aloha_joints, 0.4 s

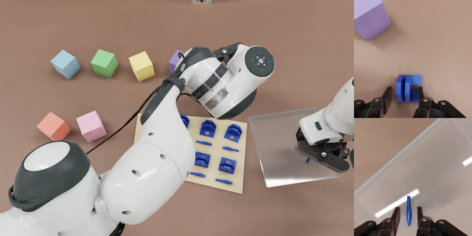R joints -2 15 27 -153 -30 166 -98, 346 -313 18, 0 0 -100, 49 87 0, 28. L joints 96 -83 -120 -58 -42 123 -67, 548 -55 21, 37 17 -92, 41 -91 0, 41. Camera 2 13 876, 46 7 -88, 5 -100 -5
[1.671, -1.449, -2.096, -1.020, -0.739, 2.142, -1.174, 0.48, -0.041, 0.268, 0.469, -2.663, -0.517, 2.889, -1.709, 0.32]

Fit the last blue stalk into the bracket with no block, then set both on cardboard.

[1.667, -1.446, -2.091, -1.025, -0.739, 2.139, -1.174, 0.47, -0.044, 0.269, 0.472, -2.666, -0.513, 2.889, -1.712, 0.33]
